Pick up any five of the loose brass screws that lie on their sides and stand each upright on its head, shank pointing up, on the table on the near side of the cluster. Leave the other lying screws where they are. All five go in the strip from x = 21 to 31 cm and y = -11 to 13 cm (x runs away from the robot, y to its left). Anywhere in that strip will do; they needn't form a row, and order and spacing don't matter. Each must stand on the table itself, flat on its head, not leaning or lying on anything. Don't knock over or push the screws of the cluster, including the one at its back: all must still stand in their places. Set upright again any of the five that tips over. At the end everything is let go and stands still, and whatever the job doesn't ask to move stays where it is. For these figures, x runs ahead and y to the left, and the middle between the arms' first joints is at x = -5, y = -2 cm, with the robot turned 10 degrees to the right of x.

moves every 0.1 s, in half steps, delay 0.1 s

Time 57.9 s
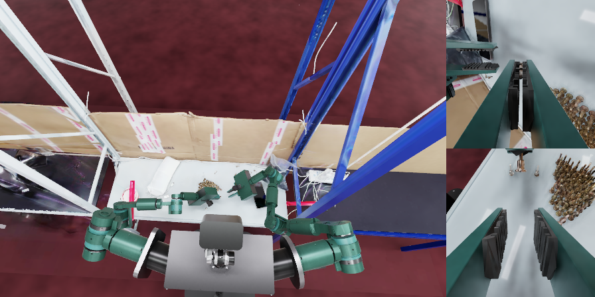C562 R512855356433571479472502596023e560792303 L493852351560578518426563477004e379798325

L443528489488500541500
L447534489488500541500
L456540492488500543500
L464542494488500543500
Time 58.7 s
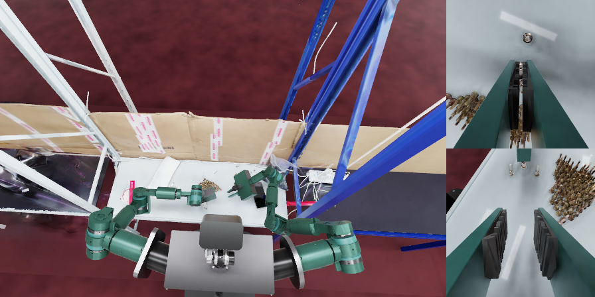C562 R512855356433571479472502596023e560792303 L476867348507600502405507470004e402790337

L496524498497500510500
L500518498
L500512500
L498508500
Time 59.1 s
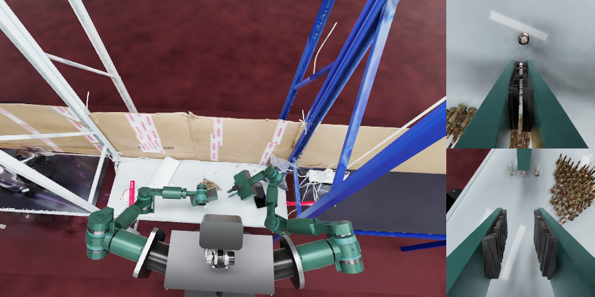C562 R512855356433571479472502596023e560792303 L476872348500600500405500470004e407790337

hold
hold
hold
hold
L500500500500500500516
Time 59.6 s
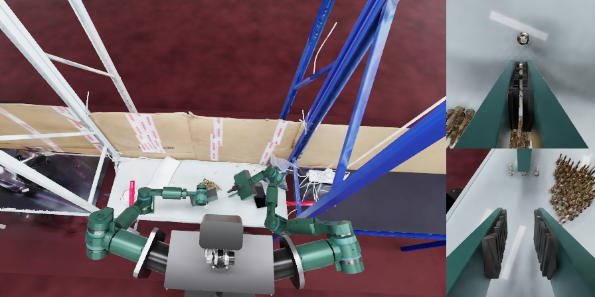C562 R512855356433571479472502596023e560792303 L476872348500600500404500470004e407790337

L500500500500500500516
L500500500500500500508
hold
hold
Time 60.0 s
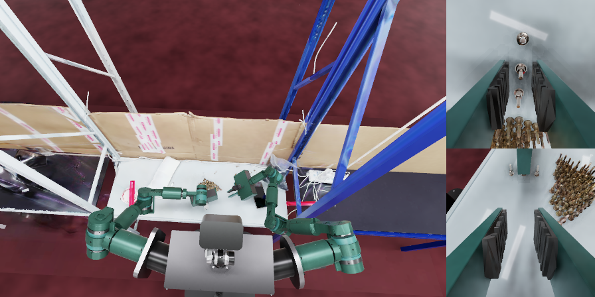C562 R512855356433571479472502596023e560792303 L476873348500600500404500470019e407790337

hold
L500488500
L502476500
L500456500
L500440500
L500464502
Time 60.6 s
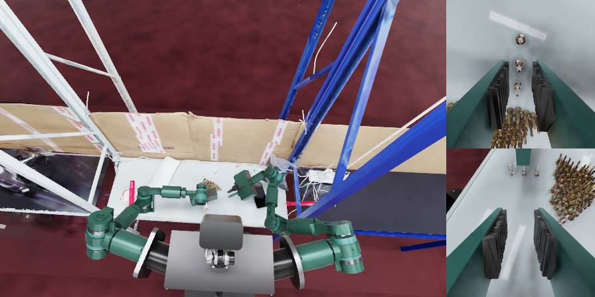C562 R512855356433571479472502596023e560792303 L475866347500600500404500471019e407789338

L500492502
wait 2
R500502502500502498500e498500500
R502510504496504492500e498496504
R504520508491508482500e499492514
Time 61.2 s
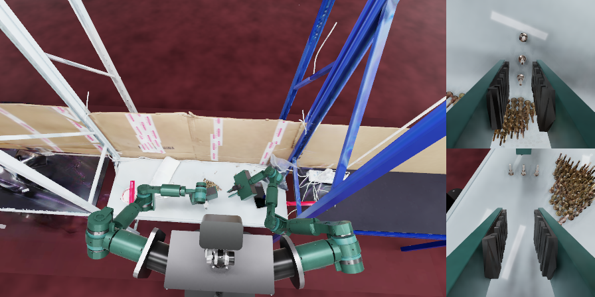C562 R512856356434572479473503596023e560792304 L476862348501600500404501471019e407787340

R507528518489512475500e497486520
R511532521488514469500e495482528
R515532527488516463500e496478530
R524534535492520460500e496476534
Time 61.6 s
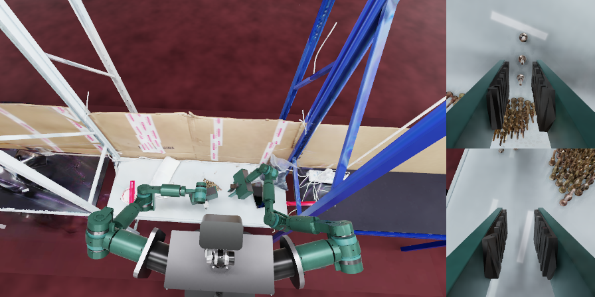C562 R513862359447582478485517597023e559789308 L476862348501600500404501471019e407787340

R530530543498522458500e494474532
R534524546502522458500e494472534
R537516554508520460500e496470534
R539510556510520461500e496470532
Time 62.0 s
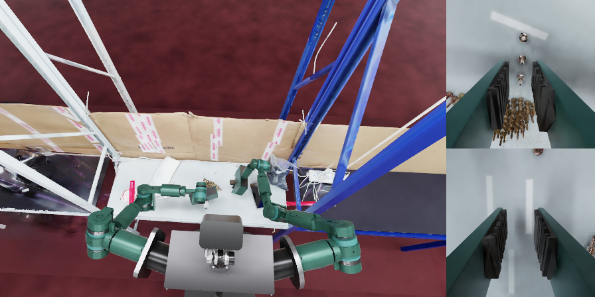C562 R520868368472595483508520598023e558783315 L476862348501600500404501471019e407787340

R537504558514518465500e498472530
R533498556517516471500e497476522
R528494549515514479500e497480518
R520494537511508485500e499484514
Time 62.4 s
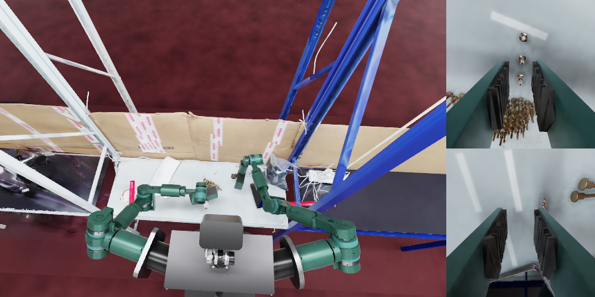C562 R528869380495600495524506597023e557778320 L476862348501600500404501471019e407787340

R511494521508504492500e499490510
R504496510e500496502
hold
hold
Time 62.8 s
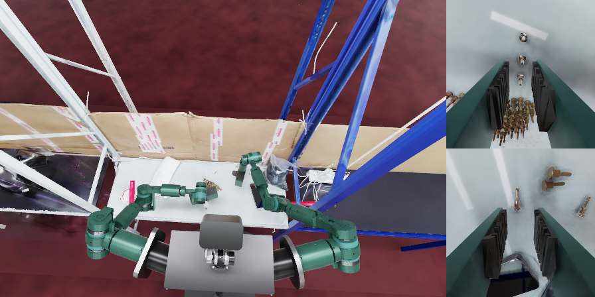C562 R530868384500600500527500596023e557776322 L476862348501600500404501471019e407787340

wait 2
R500510502e504494510
R500530502e515490525
R500542502e524486535
R502534502500502498500e520484531
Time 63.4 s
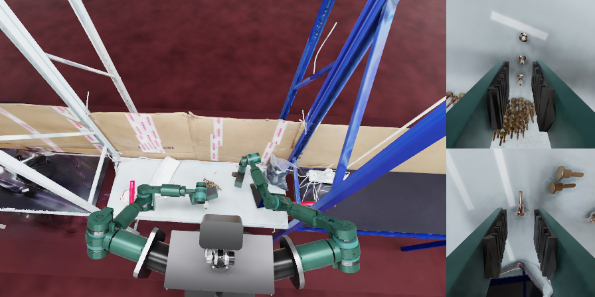C562 R530874384500600499527501596023e559775324 L476862348501600500404501471019e407787340

R502514502e509488518
R502498504
hold
hold
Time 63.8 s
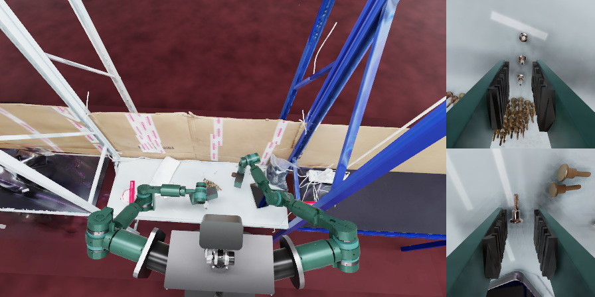C562 R530875384501600500528500596023e561773328 L476862348501600500404501471019e407787340

hold
hold
R500500500500500502486
R500500500500500500486
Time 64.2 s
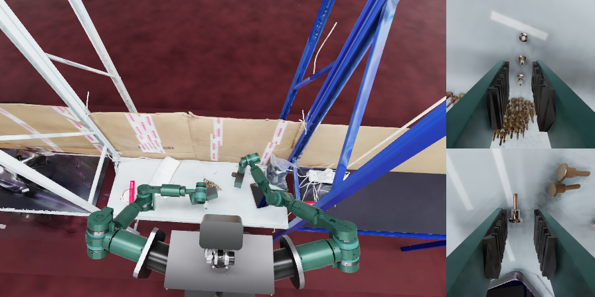C562 R530875385501600500528500596019e561774327 L476862348501600500404501471019e407787340

R500502500500500500494
hold
hold
hold
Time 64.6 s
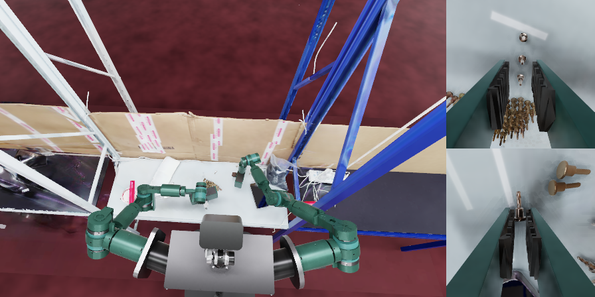C562 R530875385501600500528500596010e560774327 L476862348501600500404501471019e407787340

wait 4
R498490500e496500496
R498470502e485504483
R500458498e479506473
R500466496e481506477
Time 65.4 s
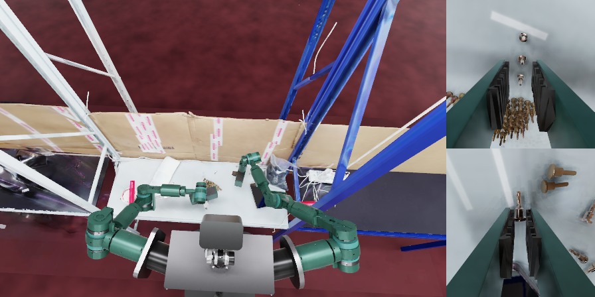C562 R531871385501600500528500596010e559775325 L476862348501600500404501471019e407787340

R498486496e492500492
hold
hold
hold
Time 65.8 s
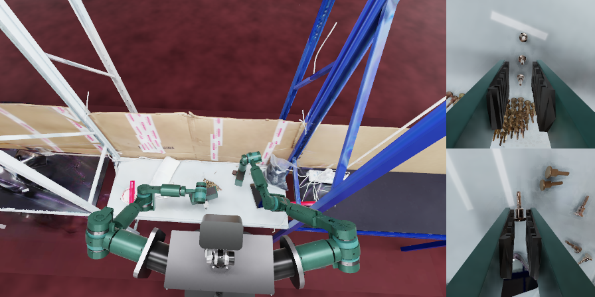C562 R530868385500600500528500596010e557776322 L476862348501600500404501471019e407787340

hold
R498500494498500502500e500500500
R491504482494496506500e502506496
R480506467489490515500e503514490
R472506453485486523500e503520482
R465502446485484529500e503526474
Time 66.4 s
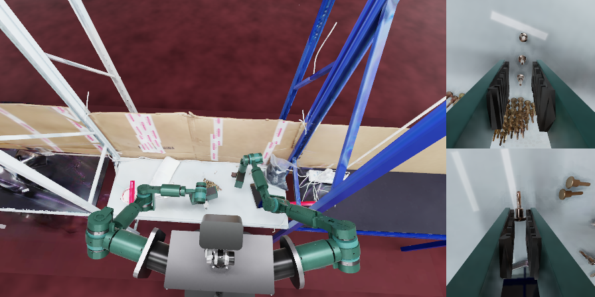C562 R527868380492600494522508597010e557778320 L476862348501600500404501471019e407787340

R461496442486482535500e504530468
R459488440488480541500e504532466
R461480446494478544500e504532462
R466472452500478544500e506532462
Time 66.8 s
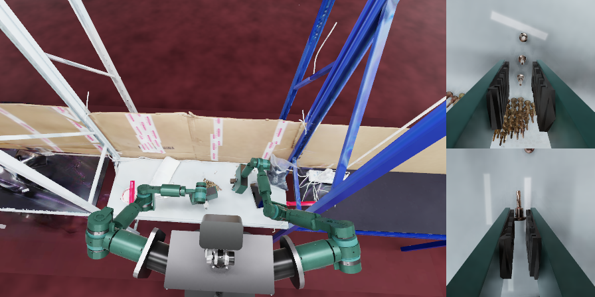C562 R519867368467593482502520598010e558784314 L476862348501600500404501471019e407787340

R470468457506480544500e506530462
R476466465510480542500e506526464
R485464473512484535500e506520470
R491468478511488529500e505516474
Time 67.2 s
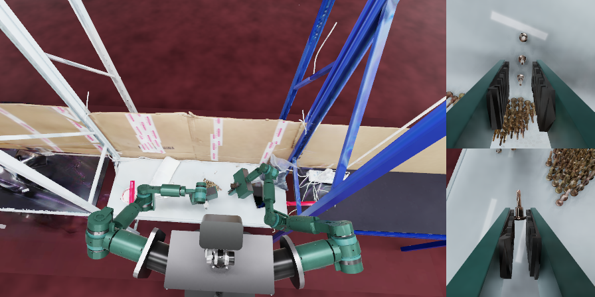C562 R513859359442579479481511597010e559790307 L476862348501600500404501471019e407787340

R495476484509490522500e503512482
R498486492507494512500e503506490
R498496496e500502494
R500500498
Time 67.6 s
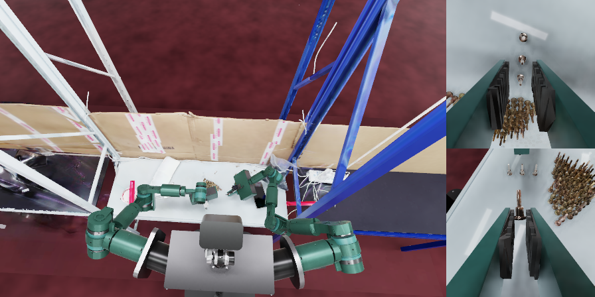C562 R512855357433572480474502596010e560792303 L476862348501600500404501471019e407787340

hold
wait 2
L502492500503500490500
L502486500507500480500
L504482502509500472500
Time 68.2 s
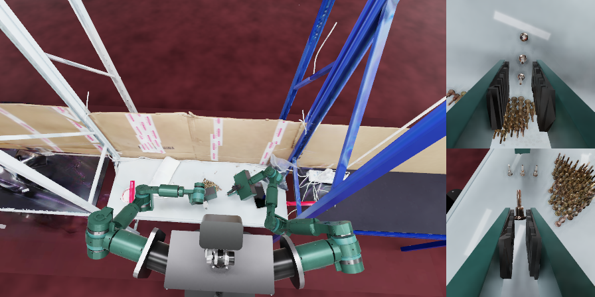C562 R512855356433572480473502596010e560792303 L476862348505600502405506471019e403788339

L510476501510500465500
L518472505512498461500
L526470507512498459500
L536470506514500455500
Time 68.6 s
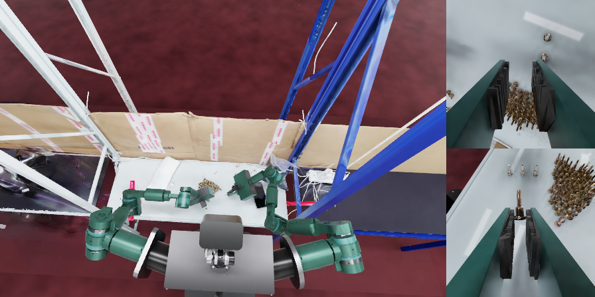C562 R512855356433572480473502596010e560792303 L480856349532594510410534472019e387793334

L544470508516500453500
L549476510516500453500
L553480511514500453500
L553490509514500455500
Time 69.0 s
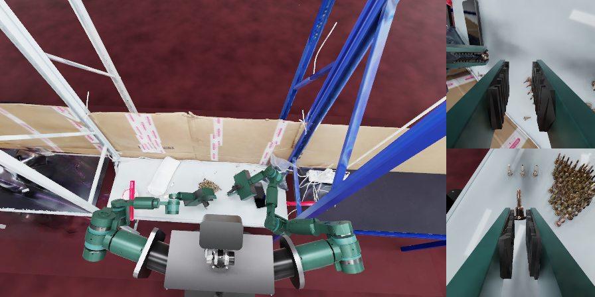C562 R512855356433572480473502596010e560792303 L491849351564574520429567478019e375798323

L553496509514500459500
L546506508507500480500
L542508508
L534508508
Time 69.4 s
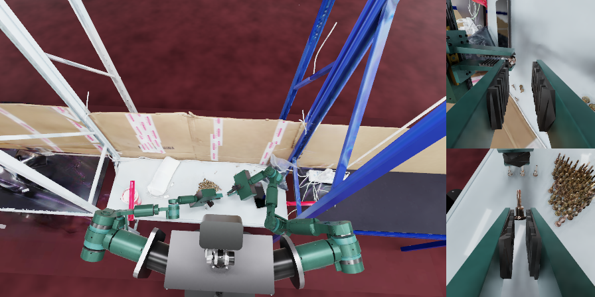C562 R512855356433572480473502596010e560792303 L502850354578557525445582483019e375803314

L528510509
L516506503
L504500500
hold
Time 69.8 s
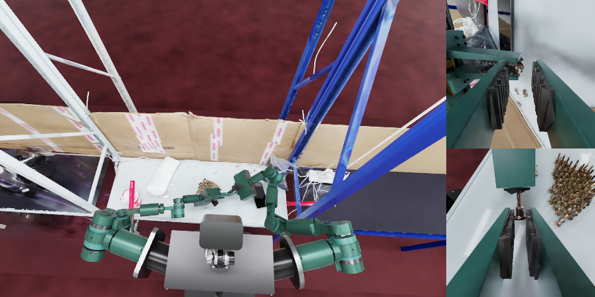C562 R512855356433572480473502596010e560792303 L506851355578557525445582483019e379803315

hold
L504502502
L508504504
L508502504
L506502502
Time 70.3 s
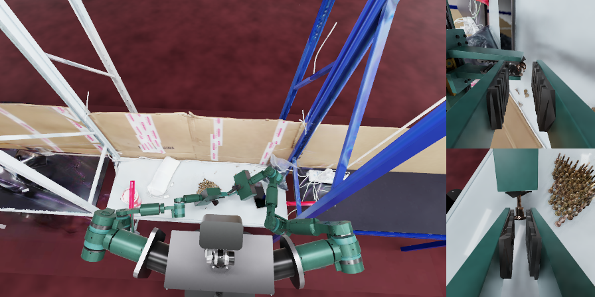C562 R512855356433572480473502596010e560792303 L507851355578557525446582484019e380803315

L504500502500500498487
L502500502500500500487
L500500500500500500495
hold
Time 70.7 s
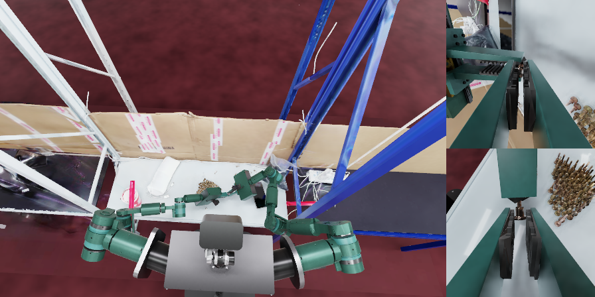C562 R512855357433572480473502596010e560792303 L507852356578557525446582483005e381803315

hold
hold
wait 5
R500500500500500500513
R500500500500500500513
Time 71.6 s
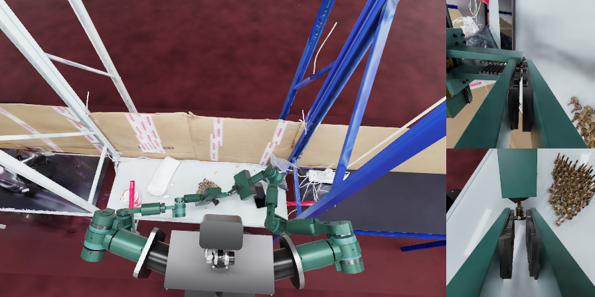C562 R512855357433572480474502596014e560792303 L507852356578557525446582483004e381803315

R500500500500500500506
hold
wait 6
L492496496
L484492495
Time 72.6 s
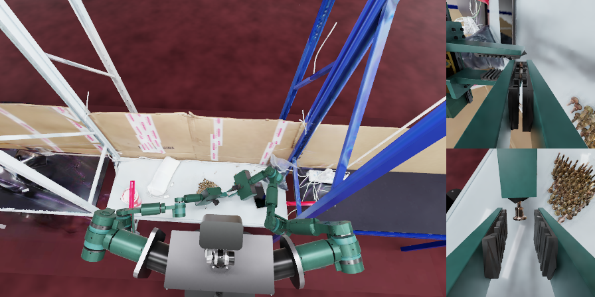C562 R512855357433572480474502596023e560792303 L507851355579556525446583484004e380803316

L476492491497500510500
L469494488493500518500
L465498488491500526500
L463506484490500535500
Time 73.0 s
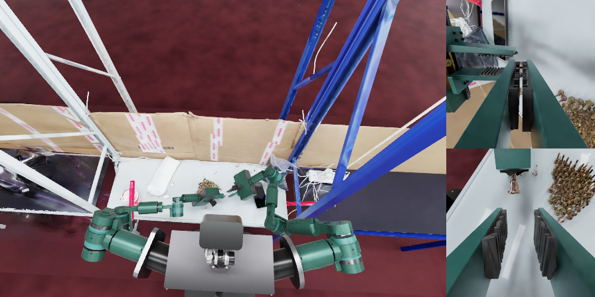C562 R512855357433572480474502596023e560792303 L501850353572565523438576481003e379801319

L463512482490500537500
L461520482488500539500
L467528482486500541500
L471534483486500543500
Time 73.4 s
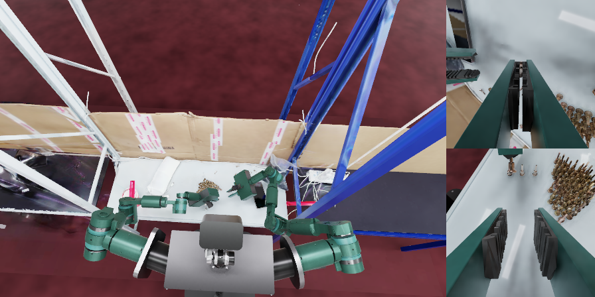C562 R512855357433572480474502596023e560792303 L493854349550585516419553475003e386797328

L477538485488502543500
L481542487488502541500
L488540491486500541500
L494538492486500541500
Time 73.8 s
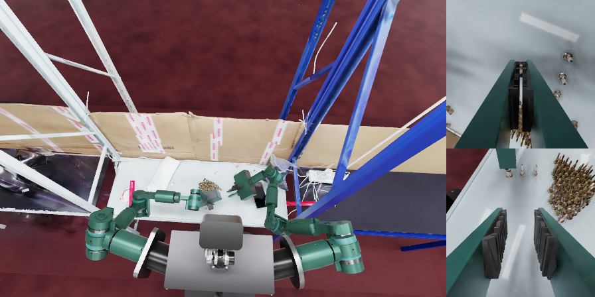C562 R512855357433572480474502596023e560792303 L487863345520598506407521471003e402792334

L498532494491500528500
L500528494495500518500
L502522494496502508500
L500518498
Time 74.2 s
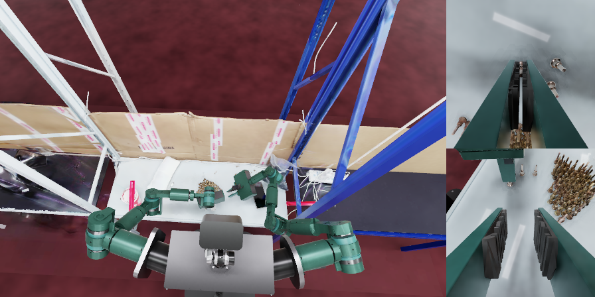C562 R512855357433572480474502596023e560792303 L486870344501600500405501470003e417789335

L500512500
L500508500
L500504500
hold
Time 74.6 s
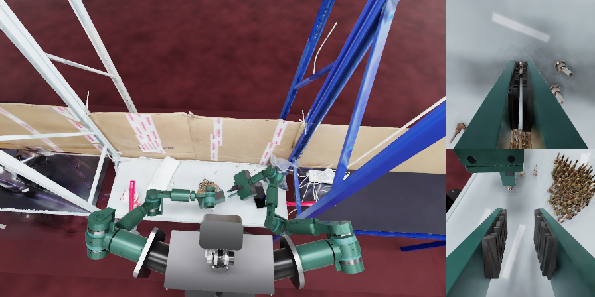C562 R512855357433572480474502596023e560792303 L487872344501600499404501471003e418789334

hold
hold
L500500500500500500516
L500500500500500500516
L500500500500500500508
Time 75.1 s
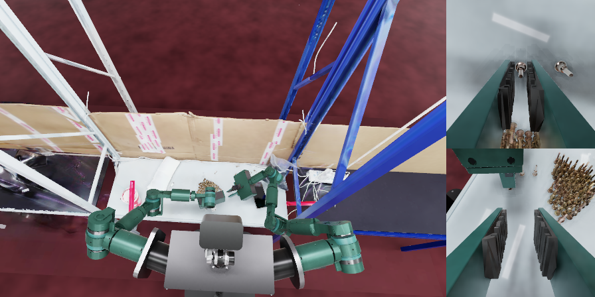C562 R512855357433572480474502596023e560792303 L487872344501600499404500471015e418789334

hold
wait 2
L500488500
L500476500
L500458500
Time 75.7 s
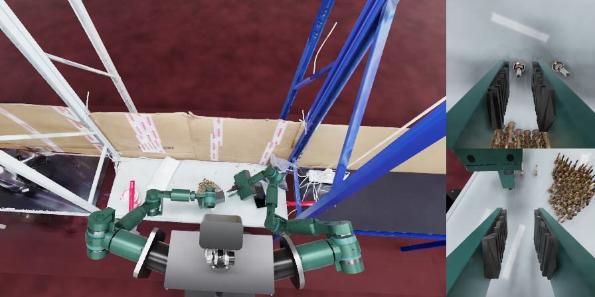C562 R512855357433572480474502596023e560792303 L486871344500600499404500471019e418788335

L500440502
L500464502
L500492502
hold
